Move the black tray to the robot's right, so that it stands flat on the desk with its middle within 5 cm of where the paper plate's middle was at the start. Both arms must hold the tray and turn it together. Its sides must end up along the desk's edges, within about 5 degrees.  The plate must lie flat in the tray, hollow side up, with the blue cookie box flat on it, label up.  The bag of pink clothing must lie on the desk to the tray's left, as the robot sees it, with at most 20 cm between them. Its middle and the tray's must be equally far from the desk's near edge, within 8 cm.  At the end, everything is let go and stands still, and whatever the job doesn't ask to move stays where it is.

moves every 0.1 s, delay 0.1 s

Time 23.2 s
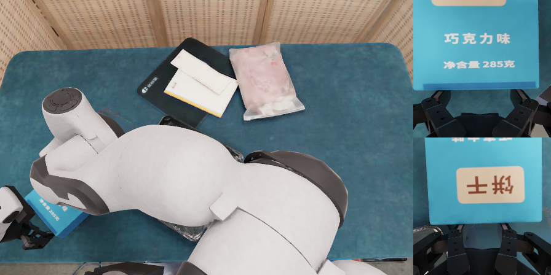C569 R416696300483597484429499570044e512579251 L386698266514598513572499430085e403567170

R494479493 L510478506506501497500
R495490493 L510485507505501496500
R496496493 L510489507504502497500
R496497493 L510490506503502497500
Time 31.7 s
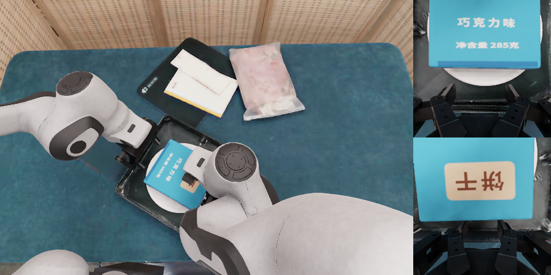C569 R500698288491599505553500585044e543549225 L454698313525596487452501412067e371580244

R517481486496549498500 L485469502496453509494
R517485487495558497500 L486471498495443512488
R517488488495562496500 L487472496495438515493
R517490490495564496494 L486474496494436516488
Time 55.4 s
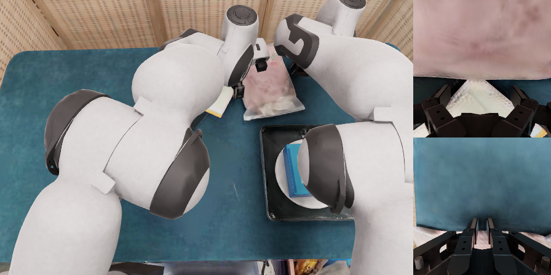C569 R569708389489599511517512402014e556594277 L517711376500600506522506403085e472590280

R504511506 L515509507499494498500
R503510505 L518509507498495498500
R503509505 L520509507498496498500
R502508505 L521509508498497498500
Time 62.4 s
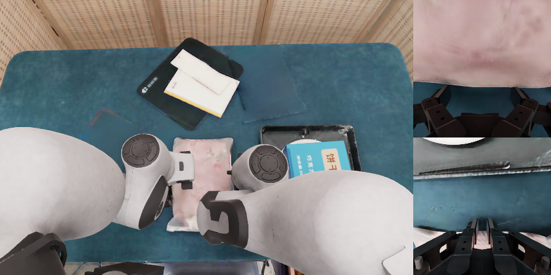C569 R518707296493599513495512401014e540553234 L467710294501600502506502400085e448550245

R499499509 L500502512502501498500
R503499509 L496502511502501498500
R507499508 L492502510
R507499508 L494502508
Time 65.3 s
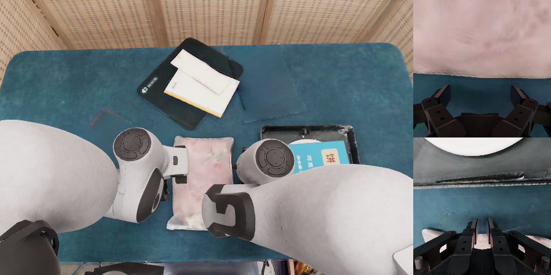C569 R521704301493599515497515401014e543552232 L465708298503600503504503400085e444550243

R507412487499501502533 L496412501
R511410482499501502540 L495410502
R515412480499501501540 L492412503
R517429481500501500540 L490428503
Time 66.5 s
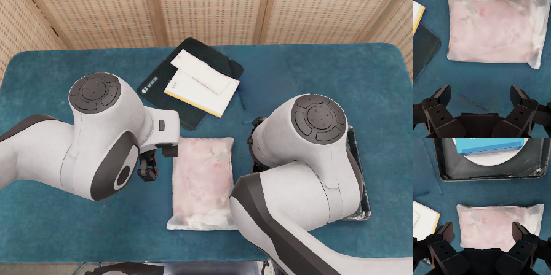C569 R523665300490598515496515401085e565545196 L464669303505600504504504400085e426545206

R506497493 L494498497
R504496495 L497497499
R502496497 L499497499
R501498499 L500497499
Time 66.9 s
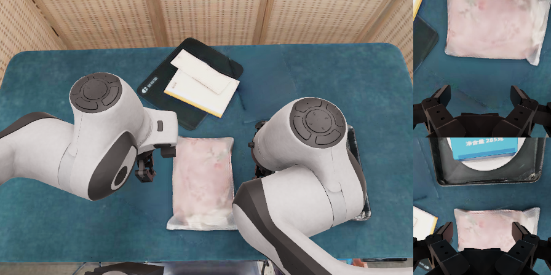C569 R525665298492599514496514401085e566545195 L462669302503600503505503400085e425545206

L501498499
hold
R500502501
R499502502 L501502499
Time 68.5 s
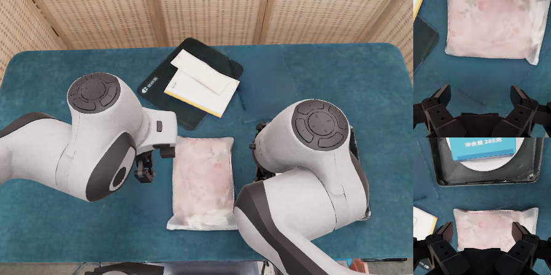C569 R525665298492599514496514401085e566545194 L462668302503600504505503400085e425546205

R499499502
R499499502
hold
hold
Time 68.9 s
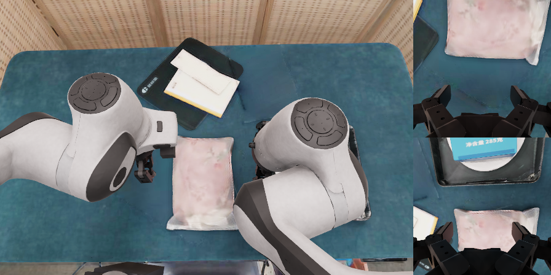C569 R525665298492599514496514401085e566545194 L462668302503600504505503400085e425546205

hold
hold
hold
hold
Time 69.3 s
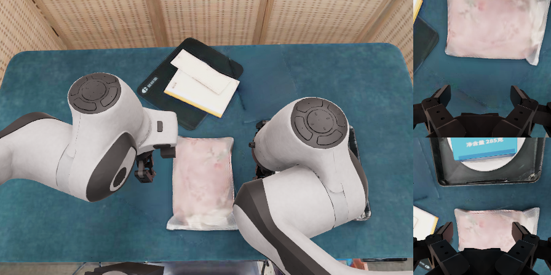C569 R525665298492599514496514401085e566545194 L462668302503600504505504400085e425546205

done
